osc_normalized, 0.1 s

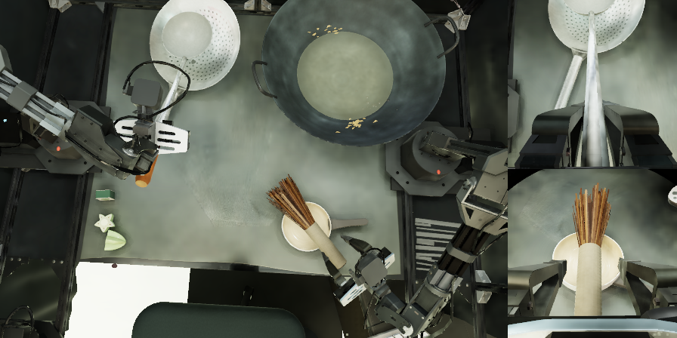R -253 -217 114, 66 59 -47, 68 -73 2, 53. L -21 181 219, 60 -4 -80, -6 -100 0, 11. Camera -284 -27 1012, 22 1 -98, 6 -100 1

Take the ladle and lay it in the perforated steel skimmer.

[-0.017, -0.003, -0.011, 0.008, -0.003, -0.004, -1.00, -0.001, -0.005, -0.011, 0.003, 0.000, 0.010, 1.00]
